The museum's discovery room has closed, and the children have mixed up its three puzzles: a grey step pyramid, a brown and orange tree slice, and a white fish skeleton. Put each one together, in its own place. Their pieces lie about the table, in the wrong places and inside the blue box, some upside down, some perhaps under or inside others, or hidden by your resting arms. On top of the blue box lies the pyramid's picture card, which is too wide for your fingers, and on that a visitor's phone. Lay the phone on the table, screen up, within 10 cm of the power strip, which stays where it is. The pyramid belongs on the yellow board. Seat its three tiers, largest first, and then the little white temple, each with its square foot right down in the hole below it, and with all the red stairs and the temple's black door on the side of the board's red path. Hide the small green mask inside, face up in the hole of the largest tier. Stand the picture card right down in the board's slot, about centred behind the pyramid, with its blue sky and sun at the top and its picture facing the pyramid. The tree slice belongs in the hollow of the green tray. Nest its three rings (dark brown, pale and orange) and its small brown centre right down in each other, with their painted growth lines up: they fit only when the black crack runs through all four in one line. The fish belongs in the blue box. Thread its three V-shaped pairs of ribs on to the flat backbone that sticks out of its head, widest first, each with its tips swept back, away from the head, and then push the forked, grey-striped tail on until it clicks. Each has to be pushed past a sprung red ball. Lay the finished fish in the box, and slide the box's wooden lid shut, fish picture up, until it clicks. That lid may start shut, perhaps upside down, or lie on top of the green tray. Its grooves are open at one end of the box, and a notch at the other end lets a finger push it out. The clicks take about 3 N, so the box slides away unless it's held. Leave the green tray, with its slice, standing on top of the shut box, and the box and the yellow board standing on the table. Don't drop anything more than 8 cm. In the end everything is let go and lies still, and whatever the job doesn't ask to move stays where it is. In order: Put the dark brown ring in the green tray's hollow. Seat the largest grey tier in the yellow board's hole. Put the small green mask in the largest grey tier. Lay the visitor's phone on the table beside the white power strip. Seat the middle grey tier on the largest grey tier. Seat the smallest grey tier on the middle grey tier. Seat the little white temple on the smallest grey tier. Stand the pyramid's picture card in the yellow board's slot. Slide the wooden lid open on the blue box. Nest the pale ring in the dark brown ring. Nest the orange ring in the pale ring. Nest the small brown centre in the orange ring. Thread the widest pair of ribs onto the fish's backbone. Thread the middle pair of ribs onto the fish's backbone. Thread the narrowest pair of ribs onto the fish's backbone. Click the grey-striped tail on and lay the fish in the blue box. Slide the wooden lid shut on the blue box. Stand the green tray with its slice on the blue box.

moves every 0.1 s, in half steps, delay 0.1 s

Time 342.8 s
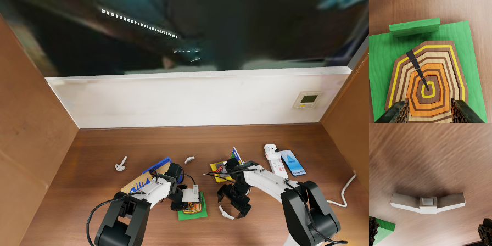C548 R542715311477594475571499430087 L499716318548588496492500400034

L504494506
L504494506
L504494506
L502494506
L502496504
hold
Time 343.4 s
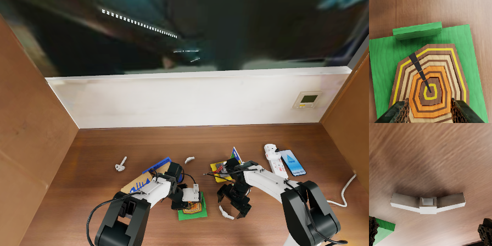C548 R542715311477594475571499430087 L500716319549587496492501400034

hold
hold
hold
L500500500500500500476
L500500500500500500476
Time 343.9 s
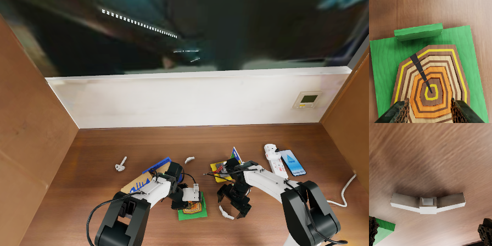C548 R542715311477594475571499430087 L500715319549587497492501400027

L500500500500500500489
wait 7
L500506500
L500512502
L500520500496500502500
L500520498
L500522498
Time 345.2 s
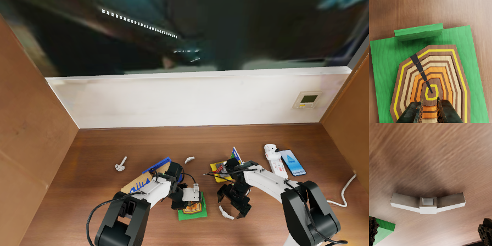C548 R542715311477594475571499430087 L500716319549587496492501400010

L500522498
L498524498
L498526496
L496528494
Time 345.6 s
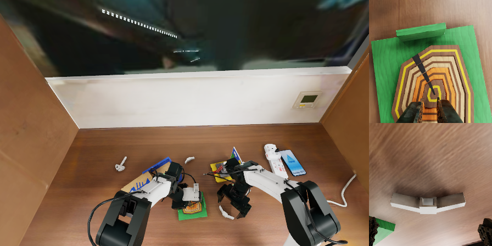C548 R542715311477594475571499430087 L500716320549587497492501400010

L496530494
L496522490496500502500
L493514488
L493514488
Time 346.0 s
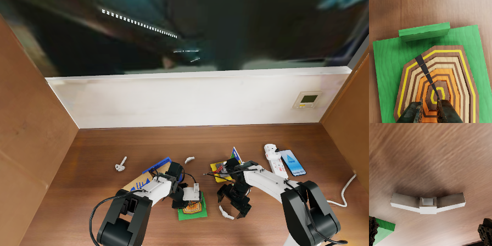C548 R542715311477594475571499430087 L500717320550587498492502400010

L493514488
L495514486
L495514486
L495514486
L493514488
L493512488
L496510490
L498508494
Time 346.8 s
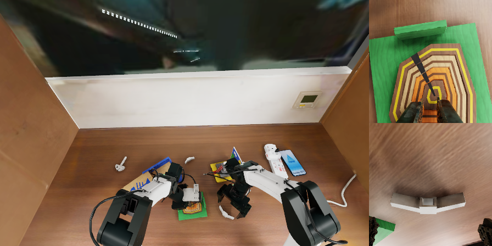C548 R542715311477594475571499430087 L500718319549587497492501400010

L498506496
L498504498
L498504500
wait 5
L504484510506500498500
L507466520512500495500
L507454518510500496500
L507442516510500496500
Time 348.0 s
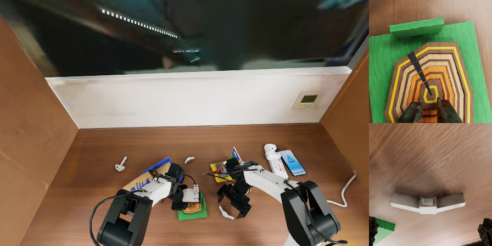C548 R542715311477594475571499430087 L500718319549587496492500400010

L505446514508500498527
L507454520510500496527
L503466516508500498512
L501472512506500498500
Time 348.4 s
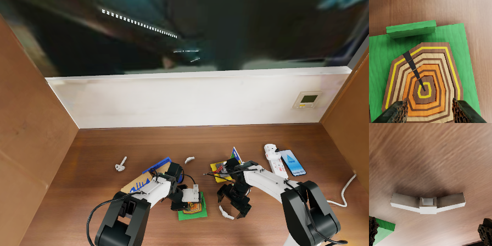C548 R542715311477594475571499430087 L499716317548587494492497400036

L503472514508500498500
L503472518510500498500
L505470520510500496500
L505470520510500496500
L505470520510500496500
L505470520510500496500
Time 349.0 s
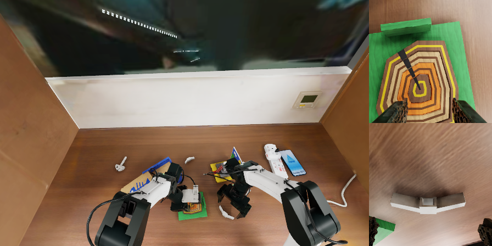C548 R542715311477594475571499430087 L499716316548588492492496400036

L505472520510500496500
L503478516508500498500
L500490508
hold
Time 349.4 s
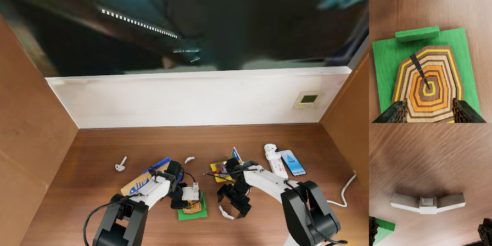C548 R542715311477594475571499430087 L499713318549587496492500400036

hold
hold
L480466511500484496540
L461432520498466494540
